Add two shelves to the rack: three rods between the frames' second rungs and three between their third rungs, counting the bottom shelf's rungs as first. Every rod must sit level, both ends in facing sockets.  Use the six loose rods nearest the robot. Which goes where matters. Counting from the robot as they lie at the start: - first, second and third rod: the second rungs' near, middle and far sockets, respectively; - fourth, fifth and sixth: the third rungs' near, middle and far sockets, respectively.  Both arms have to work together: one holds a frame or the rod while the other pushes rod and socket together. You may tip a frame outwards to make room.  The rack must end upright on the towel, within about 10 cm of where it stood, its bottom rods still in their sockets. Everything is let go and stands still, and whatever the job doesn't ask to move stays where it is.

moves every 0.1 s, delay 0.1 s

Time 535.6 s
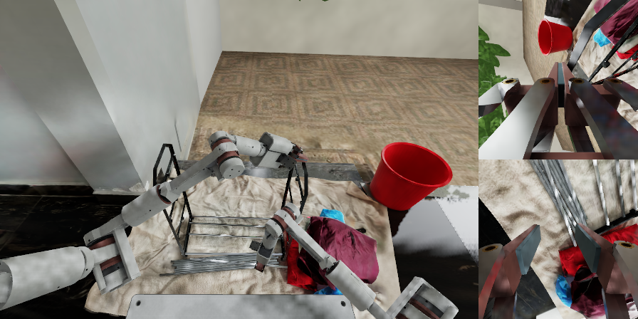C545 R521717339500599512536489593044e590643276 L551617376574555539452584474000e425618310 E500545

R497540524497483495500e487486530 L499504500
R504536526498485495500e488485529 L499505499
R510530528499488495500e489485526 L499505499
R515525528500489495500e490486522 L499504499
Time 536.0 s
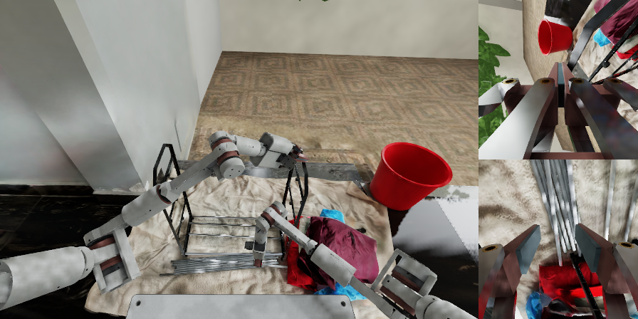C545 R522733349504599509513490599044e585637287 L551617376574555539452584474000e425618310 E500545

R515518525501492495500e492488518 L499505499
R513512519501495496500e493490514 L499505500
R508506512500497498500e496494508 L499505500
R503502504e498498503 L499504499
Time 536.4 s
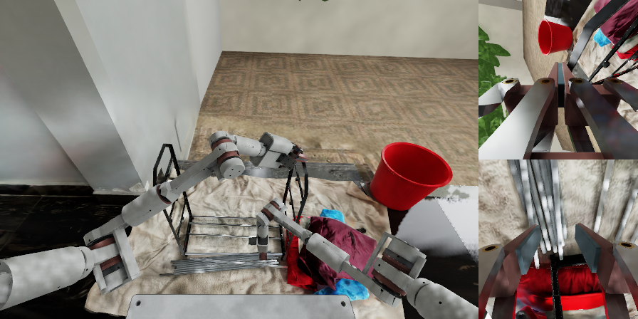C545 R527739357509599510504489599044e583633293 L551617376574555539452584474000e425618310 E500545

L498504499
L498505499
L499505499
L499505500
L499505500
L499505499
L499505499
L499505499
L499505499
L499505499
L499505499
L499505500
L498505500
R501503500500499500479 L499504499
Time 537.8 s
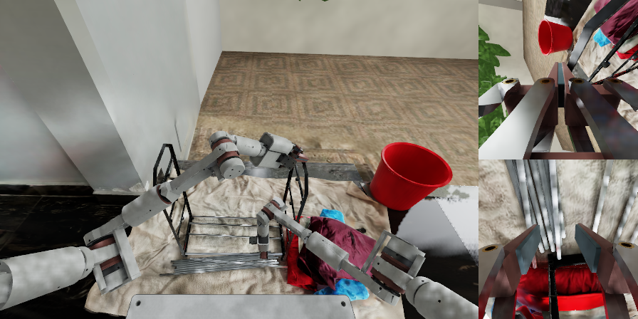C545 R527739357509599510503489599044e582633294 L551617376574555539452584474000e425618310 E500545

R502506500499498501479 L499504499
R503506500498499501486 L499504499
R503505500e495503494 L499505499
R502504501499499500500e494503493 L499505500
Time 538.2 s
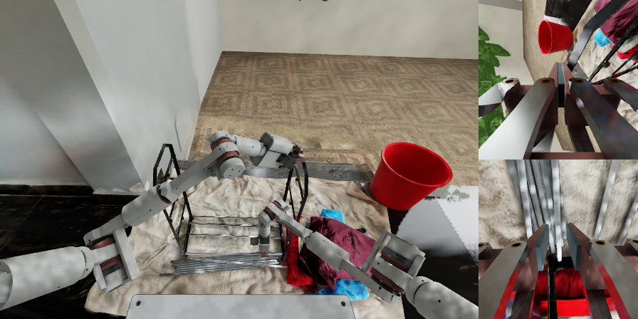C545 R528741359508599510501490600022e582633293 L551617376574555539452584474000e425618310 E500545

R500504498 L498505500
R501503500500499501500 L498505499
R501503500 L499505499
R502504500499499501500 L499504499
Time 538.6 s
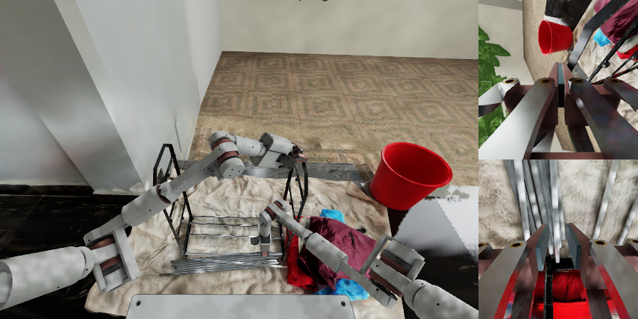C545 R528742358507599509500491600022e581634292 L551617376574555539452584474000e425618310 E500545

R502504500 L499504499
R502504500499499500500 L499505500
R502503500 L499505500
R502503501499499500500 L499505499
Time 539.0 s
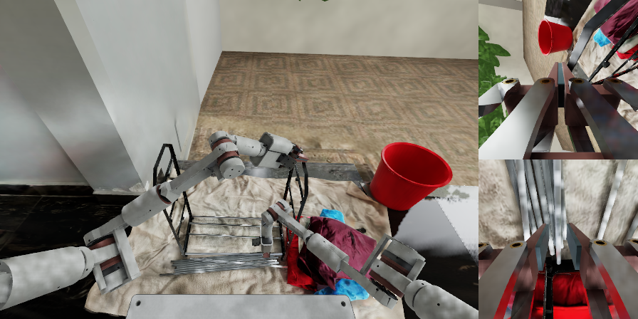C545 R529744358506600507499493600022e581634292 L551617376574555539452584474000e425618310 E500545

R502504500 L499504499
R502504500499499501500 L499505500
R501503500 L498505500
L498504499
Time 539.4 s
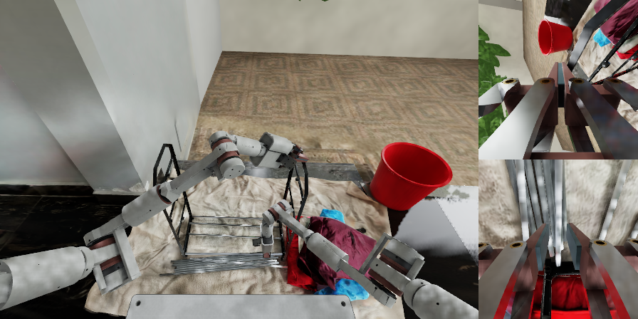C545 R529746358505600506497494600022e581633293 L551617376574555539452584474000e425618310 E500545

L499505499
L499505499
L499504499
L499504500
L499505500
L499505499
L499505499
L499505499
L499505499
L499505499
L499504499
L498504500
R501502501 L498505500
R500504501 L499505499
R500504500 L499505499
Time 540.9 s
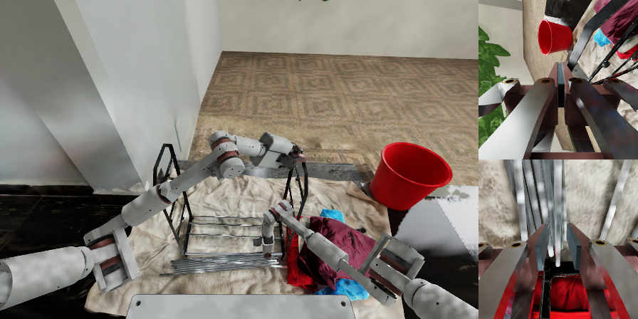C545 R530747358505600506497494600022e580633293 L551617376574555539452584474000e425618310 E500545

R500504500 L499505499
R500504501 L499505499
R500503500 L499505500
R500503500 L499504499
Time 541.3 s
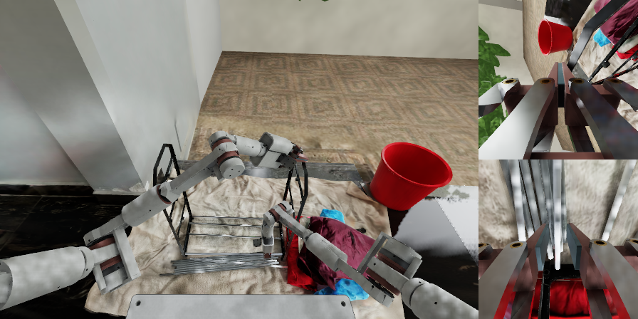C545 R530748358505600506497494600022e579633293 L551617376574555540452584474000e425618310 E500545

R500503500 L499504499
R500504500 L499505499
R500504501 L499505500
R500503500 L499505500
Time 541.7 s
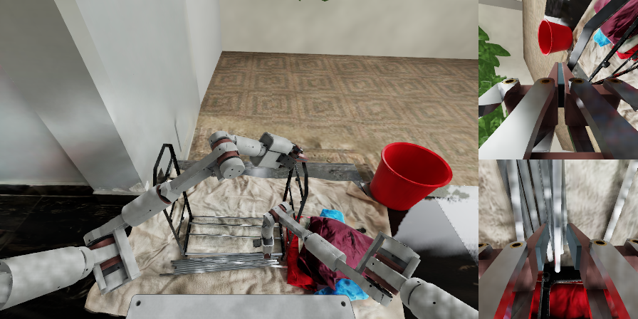C545 R530750358505600506497494600022e578632293 L551617376574555539452584474000e425618310 E500545

R500503500 L499505499
R500503500 L498505499
R500502500 L498505499
L499504499
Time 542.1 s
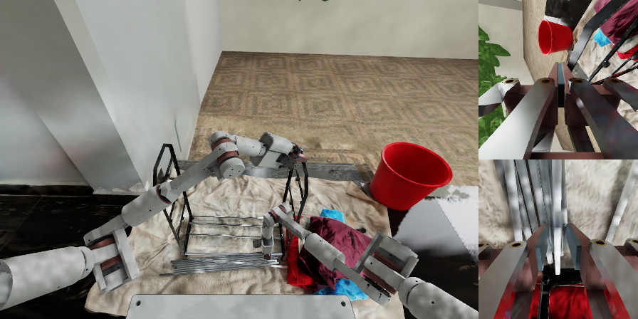C545 R530751358505600506497494600022e577632293 L551617376574555540452584474000e425618310 E500545

L499504500
L499505500
L499505499
L499504499
L499504499
L499505499
L499505500
L499505500
L499505499
L499504499
L499504499
L498505500
R500501500 L498505500
R500502500 L499505499
L499504499
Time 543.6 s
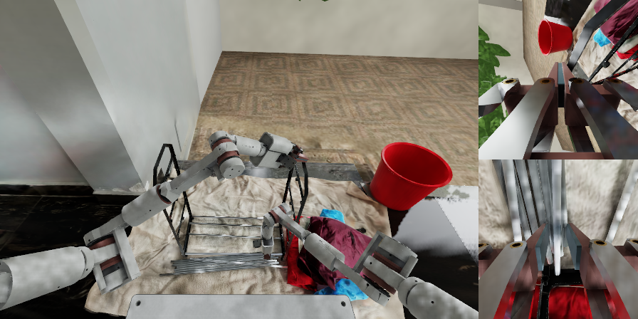C545 R530751359505600506497494600022e577632293 L551617376574555539452584474000e425618310 E500545

R500502499 L499505499
R501502499500500500495 L499505499
R500501500500500500495 L499504499
R500500500500500500495 L499505500
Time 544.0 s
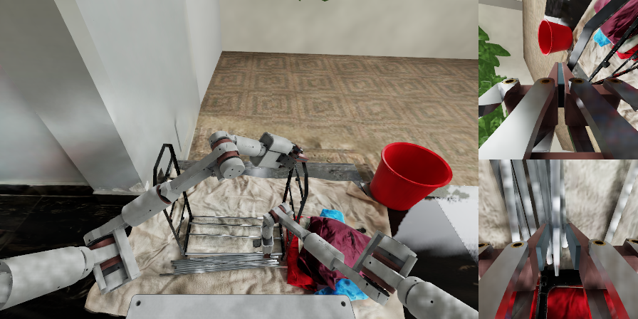C545 R530751359505600506497494600018e576632293 L551617376574555540452584474000e425618310 E500545

R500500500500500500495 L499505500
R500500500500500500495 L499505499
R500500500500500500495 L498505499
R500500500500500500495 L498504499
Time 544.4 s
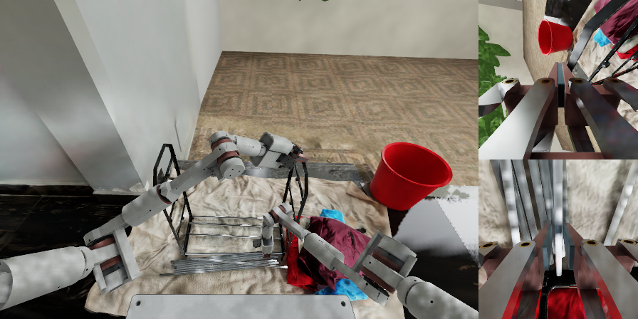C545 R530751359505600506497494600013e576632293 L551617376574555540452584474000e425618310 E500545

R500500500500500500495 L499505499
R500500500500500500495 L499505500
R500500500500500500495 L499505500
R500500500500500500495 L499504499
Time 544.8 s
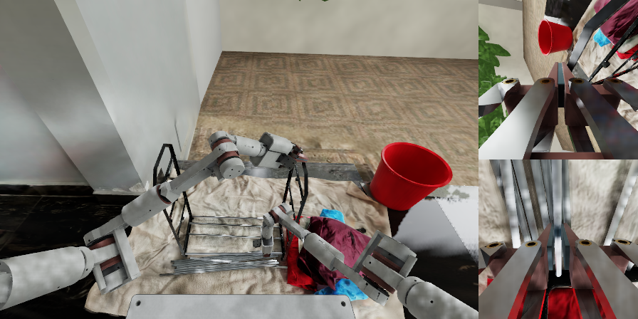C545 R530751359505600506498494600008e576632293 L551617376574555539452584474000e425618310 E500545

R500500500500500500495 L499504499
R500500500500500500507 L499505499
L499505500
L499505500
L498505499
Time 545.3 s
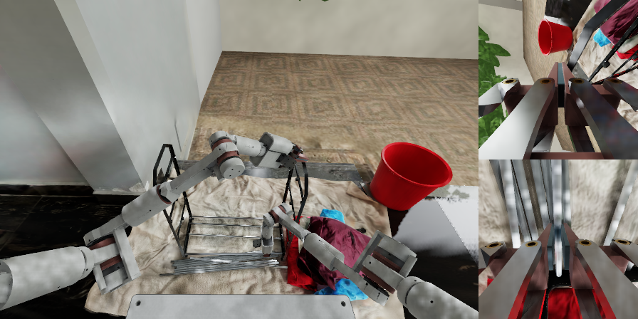C545 R530751359505600506498494600008e577632293 L551617376574555539452584474000e425618310 E500545

L498504499
L499504499
L499505500
L499505500
L499505499
L499505499
L499504499
L499504499
L499505499
R500499500 L499505500
R500497500 L499505500
R500496500 L498505499
R500496500 L498504499
L499505499
L499505500
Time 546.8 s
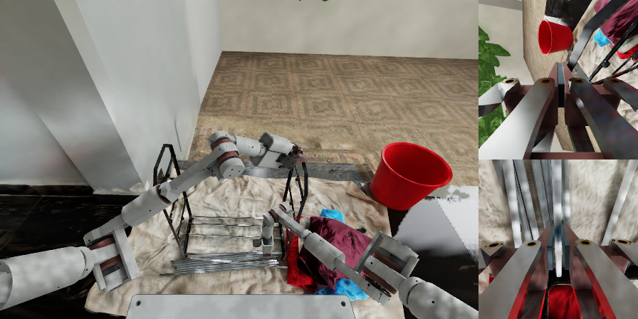C545 R530750359505600506498494600008e577632293 L551617376574555539452584474000e425618310 E500545

L499504500
L499504499
L499505499
L499505500
L499505499
L499504499
L499504499
L499505500
L499505500
L498505499
L498504499
R500500499 L499504499
R500500498 L499505499
R500500497 L499505500
R500499498 L499505500
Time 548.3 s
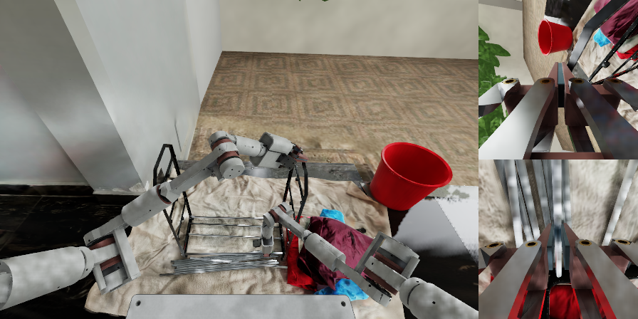C545 R530750358505600506498494600008e578633293 L551617376574555539452584474000e425618310 E500545

R500499498500501500500 L499504499
R500500497 L499505499
R500500497 L499505499
R500500498 L499504499
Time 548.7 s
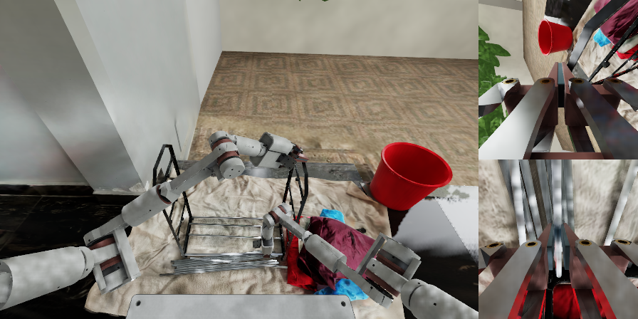C545 R530749357505600506499494600008e579633292 L551617376574555539452584474000e425618310 E500545

L499505500
L499505500
L499504499
L498505499
L498505499
L499505499
L499505499
L499504500
L499504500
L499505499
L499505499
L499504500
L499504499
R500500499 L499505499
R500499498500501500500 L499505499
R500500497 L499505499
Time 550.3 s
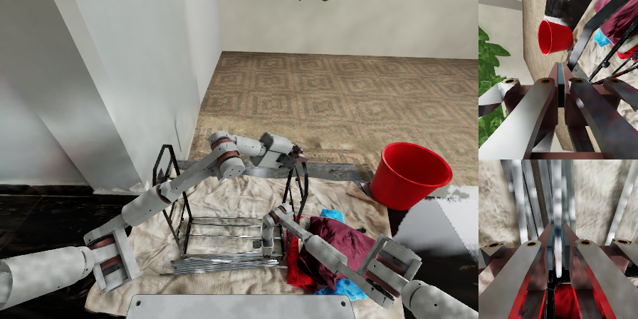C545 R530749357505600506499494600008e579633292 L551617376574555539452584474000e425618310 E500545

R500500498 L499505500
R500500498500501500500 L498505500
R500500498 L498504499
R500500498 L499504499
